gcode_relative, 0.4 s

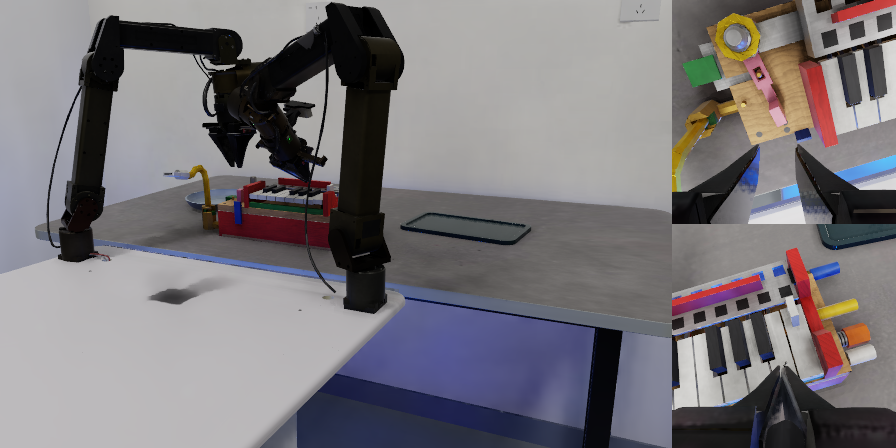R 242 -78 151, 68 -9 -73, -28 -95 -14, 0. L 280 114 167, 1 -6 -100, -29 -96 6, 23. Camera -817 -631 371, 88 40 -26, 41 -91 -1

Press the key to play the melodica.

T1 G91 G1 X3.4 Y-12.9 Z-3.3 A-5.1 B0.7 C0.4 S0.0
T2 G91 G1 X0.4 Y-3.1 Z-16.4 A2.4 B1.4 C2.6 S21.9
